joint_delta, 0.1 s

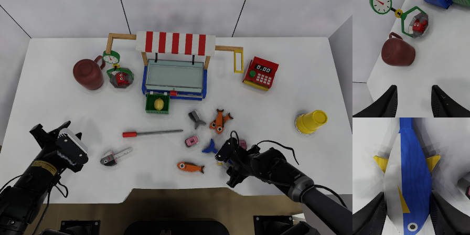R joints 27 83 -35 2 39 -24, 202 -191 13, 8 11 -99, 77 -64 0, 44. L joints -14 50 -36 19 27 37, 281 269 189, 80 -7 -60, -56 -47 -69, 35. Camera 127 2 757, 31 -1 -95, -2 -100 0

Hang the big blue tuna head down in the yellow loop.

R501486490498523503494 L480537493587423532499
